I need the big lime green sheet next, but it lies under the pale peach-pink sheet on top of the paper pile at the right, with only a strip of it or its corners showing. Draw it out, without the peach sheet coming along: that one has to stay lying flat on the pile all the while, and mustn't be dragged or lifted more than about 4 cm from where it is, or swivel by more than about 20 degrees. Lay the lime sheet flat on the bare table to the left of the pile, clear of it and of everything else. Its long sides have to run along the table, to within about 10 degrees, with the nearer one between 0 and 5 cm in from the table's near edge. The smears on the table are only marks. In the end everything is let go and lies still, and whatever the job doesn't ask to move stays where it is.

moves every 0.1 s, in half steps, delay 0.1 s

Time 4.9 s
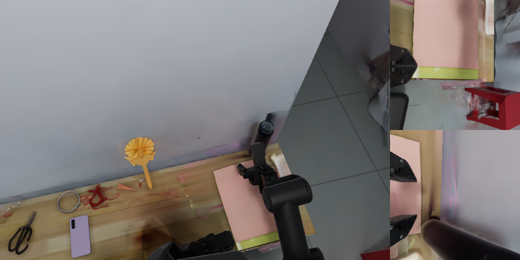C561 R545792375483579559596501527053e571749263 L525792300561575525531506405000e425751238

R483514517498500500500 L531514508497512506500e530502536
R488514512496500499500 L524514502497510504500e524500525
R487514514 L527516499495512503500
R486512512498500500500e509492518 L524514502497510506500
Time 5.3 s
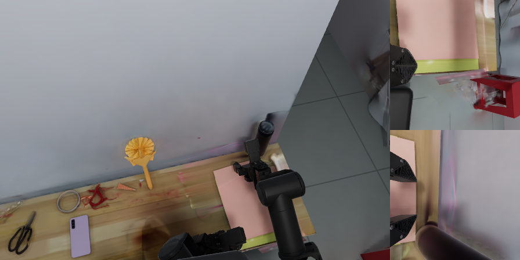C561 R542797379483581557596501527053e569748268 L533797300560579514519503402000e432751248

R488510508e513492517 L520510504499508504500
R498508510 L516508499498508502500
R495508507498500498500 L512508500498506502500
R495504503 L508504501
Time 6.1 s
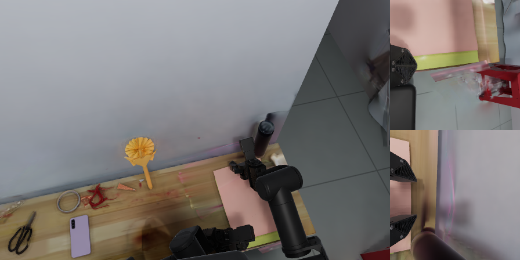C561 R539800381484582556596501527052e571746271 L538800300558581508512501401000e436750255

R497502504 L506500501
Re507496507
Re507496507
hold
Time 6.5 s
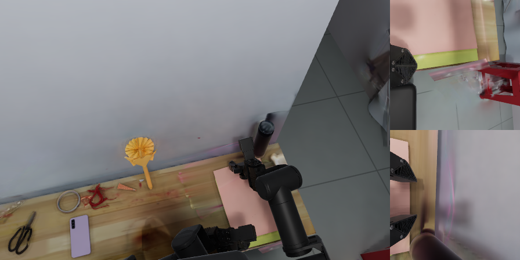C561 R538801381484582555596501527052e572746272 L539800300558582506510500401000e437750256

hold
hold
hold
hold
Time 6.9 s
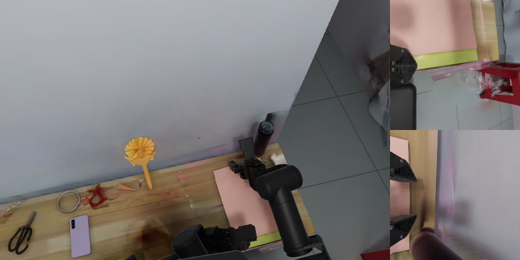C561 R539801381484582556596500527052e573746272 L539800300558582506510500401000e437750257

hold
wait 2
R504504501 L502506500
R508508500498500500500 L504510499
R508510500 L505512497
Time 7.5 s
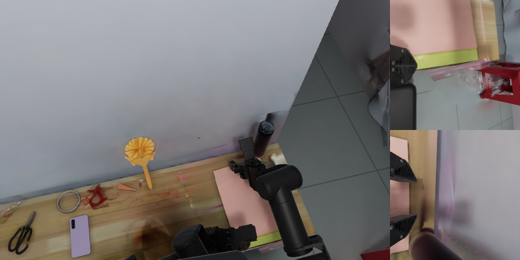C561 R539801382484582556596500527052e573745272 L540801301558582506510500400000e437750256

R508508500 L505514495
R506506499e526492505 L503510496
R506508499e529490506 L503510496
R514510501 L503512496
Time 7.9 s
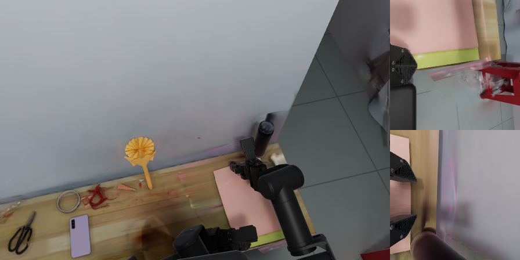C561 R540803381484582555596501527052e576745273 L540803300557582506510501400000e438750256

R508510500 L503514494
R506510499 L503514494
R507510497 L503510494
R507510497e518492503 L503510496
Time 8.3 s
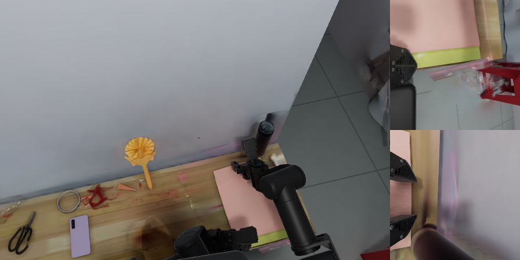C561 R541804382484582555596501527052e578744273 L541805300558582506510501400000e438750255

R504512499498498500500e519492506 L503512496e499498504
R508510500 L501514496e497498506
R504506501 L498512502
R502508500 L497510504
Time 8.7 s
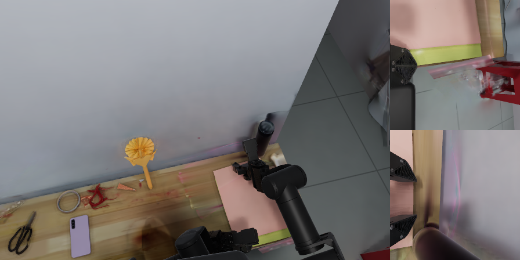C561 R542806382484582554596501528052e580743274 L542807299558581506510500400000e438750255

R502510498 L498510502
R500510498 L498510502
R500510498 L498510500
R500510498 L498510498
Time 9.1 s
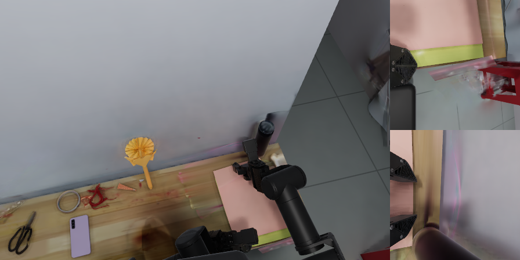C561 R542807382484582555596501528052e581743274 L542809299558581506510501400000e438750255

R500510498 L498510498
R500500500 L500500500
R500500500 L500500500
hold
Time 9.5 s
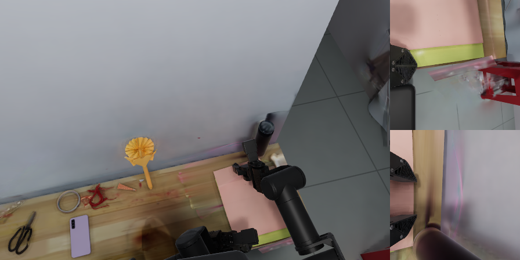C561 R542808382484582554596500528052e580743274 L542809299558581506510501400000e438750255

hold
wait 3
R500502502
hold
hold
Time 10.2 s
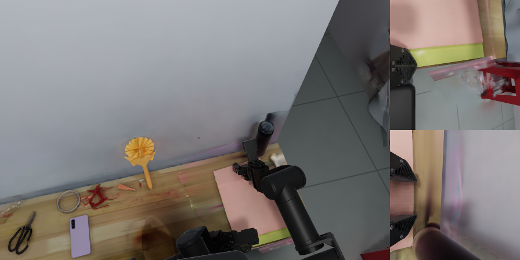C561 R543808382484582554596500527052e580743274 L542809299558581506510500400000e438750255

hold
R497512507 L502504500
R496514509 L502504500
R498510502 L498502500
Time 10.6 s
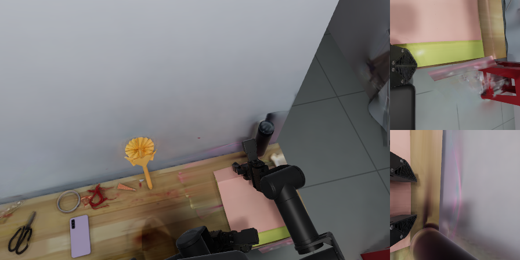C561 R542809383484582555596501528052e580743274 L542809300558581506510500400000e438750255

R500506498 L492500499
R501504496 L487500495
R501504496 L483502495
R501504496 L481504494
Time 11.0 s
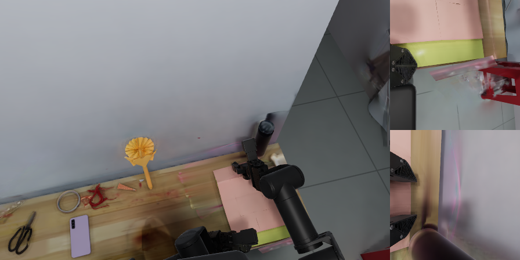C561 R542809384484582555596501528052e580742275 L542809299558581506510501400000e437750255

R501504496 L481506494
R501504496 L487506493
R501502496 L487504493
L485504493e480496500
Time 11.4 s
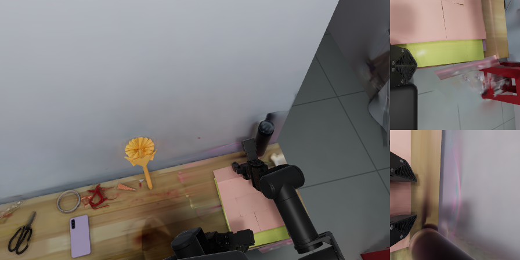C561 R542809384484582555596501528052e580742275 L539809299558581506510501400000e435750254

L483506495e478496500
R500504498e512494502 L486506497
Re511494504 L486506497
L482504497
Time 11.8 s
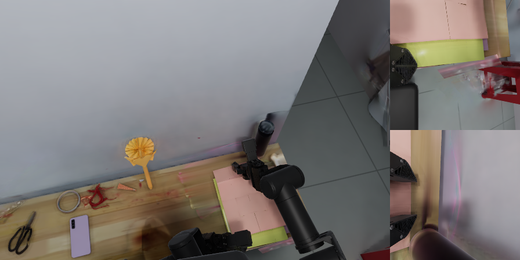C561 R542809384484582555596501527052e581742275 L537809298558581506510501400000e432750254

L486504497
L493506497
R500502498 L494506497
L494506497
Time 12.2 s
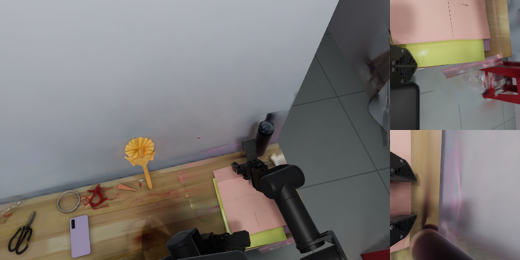C561 R542810384484582555596501527052e581742275 L536809298558581506510501400000e431750254

R500500500 L500500500
hold
hold
hold
hold
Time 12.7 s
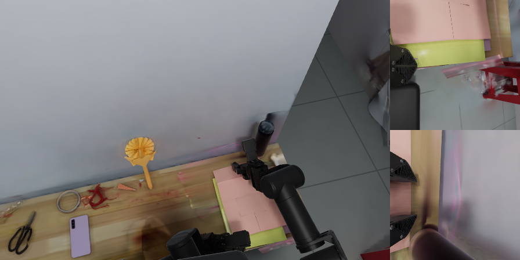C561 R542809384484582555596501528052e581742275 L536809298558581506510500401000e431750254

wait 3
R500492498
R500484498
R503480494
R505478495
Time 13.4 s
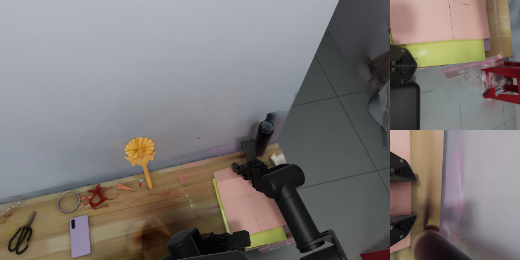C561 R542809382484583553596501528052e581742275 L536809298558582506510500400000e431750254

R507486497
R506494499
R506498499
R503500505
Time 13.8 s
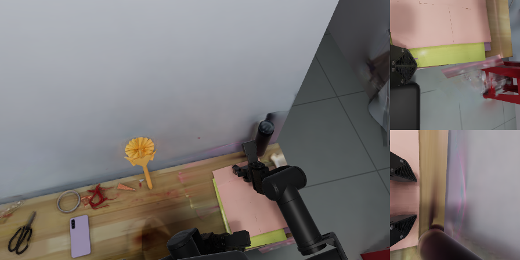C561 R542808380484583553596501528052e582742274 L536809298558582506510500400000e431750254

R503504507
R503502505
R504502503
R504500503
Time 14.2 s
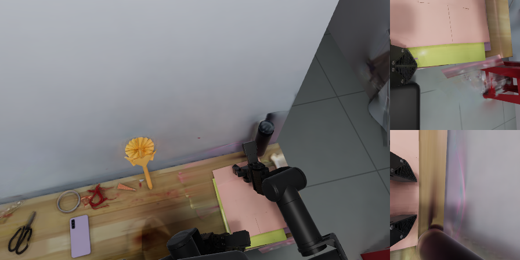C561 R542808380484582554596501528052e582742273 L536809298558582506510500400000e431750254

R504500503
R504500501
R504500501
R504500503
R504500501
R504500501 L496500499
R504500501 L492500499
R504500501 L482502497
R504500501 L472502495
R504500501 L460504495
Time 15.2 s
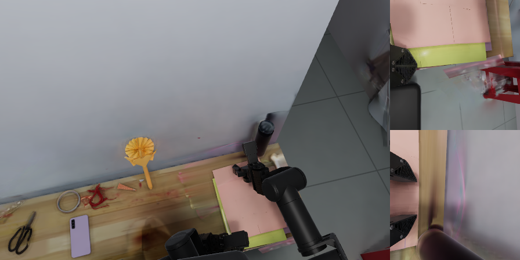C561 R542809380484582554596501528052e582742273 L534809298558581506510501400000e429749253

R504500501 L454506495
R504500501 L450504497
R504498501 L445504498
R504498501 L443504499
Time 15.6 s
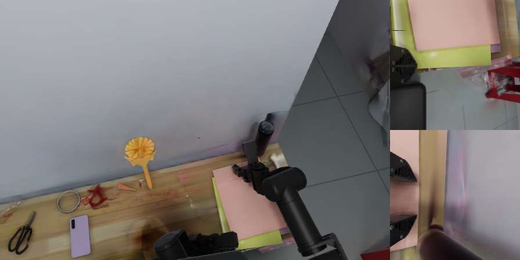C561 R542809380484582554596501528052e582742273 L525810297558581506510501400000e422748250

R504498501 L443504499
R504500501 L465504500
R504500501 L469504500
L465502502
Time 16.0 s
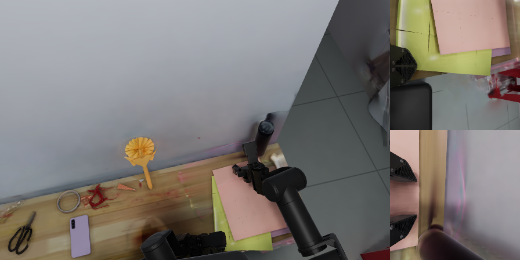C561 R542808380484582554596501528052e582743273 L517810298558581506510501400000e415745248

L463502503
L477504502
L482504501
L480504500
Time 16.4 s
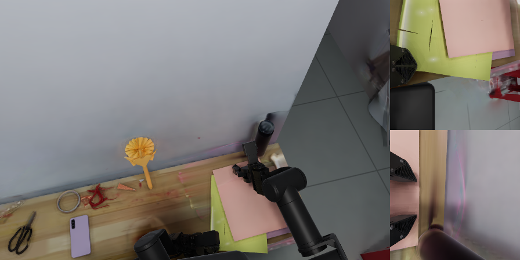C561 R542809380484582554596501528052e582743273 L512810298558581506510501400000e411743247

L477504502
L479504502
L482504501
L484504501
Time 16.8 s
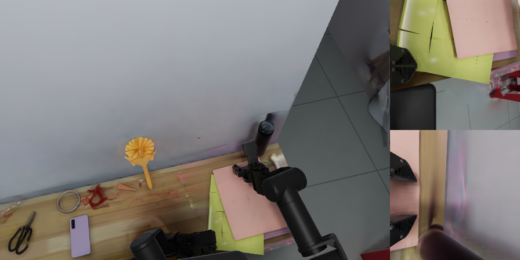C561 R542809380484582554596501528052e582743273 L510810299558581506509501400000e409742246

L484504501
L482504501
L486504501
L490504500
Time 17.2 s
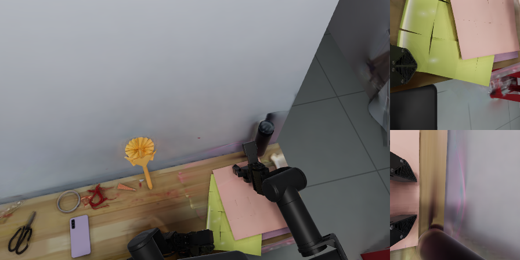C561 R542809380484582554596501528052e583743273 L508810299558581506509501400000e408742246

Re510496502 L492504499
Re510496502 L492504499
L494504499
R500500500 L500500500
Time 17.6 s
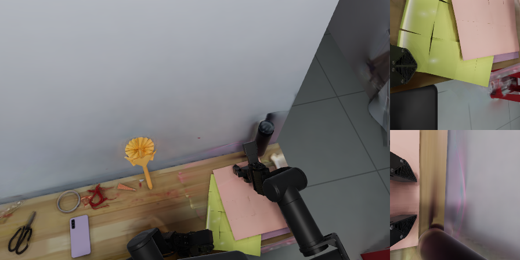C561 R542808380484582554596501528052e583742273 L508810299558581506509501400000e407741245

hold
hold
hold
hold
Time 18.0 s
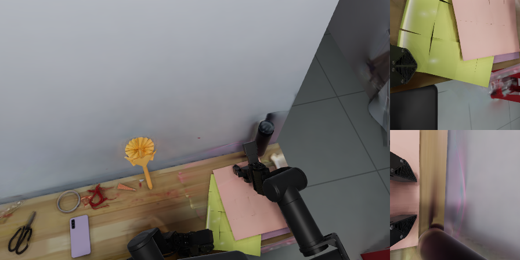C561 R543809380484582554596501528052e583742273 L508810299558581506510500400000e408742246

hold
hold
hold
L502486502500500500520
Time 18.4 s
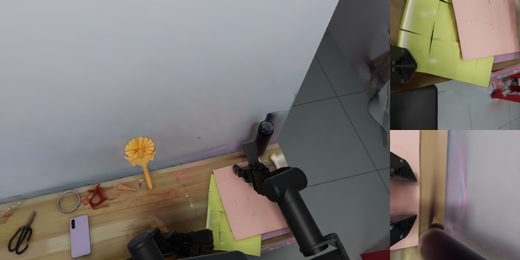C561 R543809380484582554596501528052e583742273 L508810299558581506510500400000e408742246

L504474503500498500520
L520468522502488500540
L537464542502478502540
L551474554502472502540
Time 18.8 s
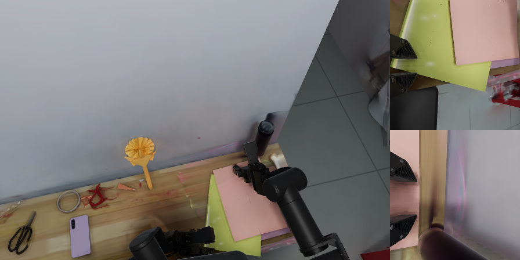C561 R543809380484582554596500528052e584742273 L508808301555583509517499401031e411743247

L551486554502472502536
L539496540500478502523
L529502532500484500512
L523508527502486500500
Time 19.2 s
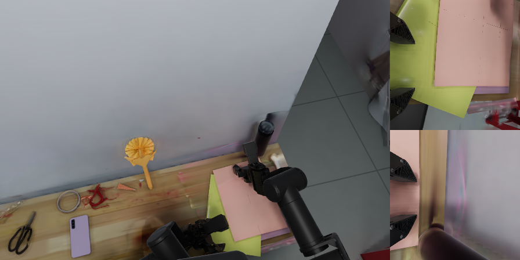C561 R543809380484582554596500528052e584742273 L516806310550585518534500406071e425749250

L521512520500488500500
L520508514498492500500
L512506514500494500500
L510504512
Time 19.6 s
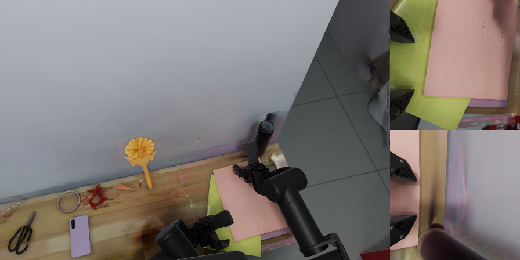C561 R543809380484582554596500528052e584742273 L519809313547585521541500409074e432751250

L508508510502498498500
L507510505
L507510503500498500500
L507504505
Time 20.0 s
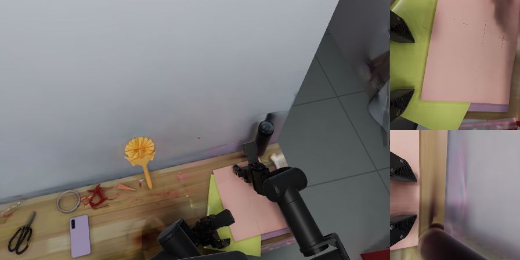C561 R543809380484582554596500528052e584742273 L520812314547585522542500409074e434751249

L506500503
hold
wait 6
L497498504500502498500
L491498502500504498500
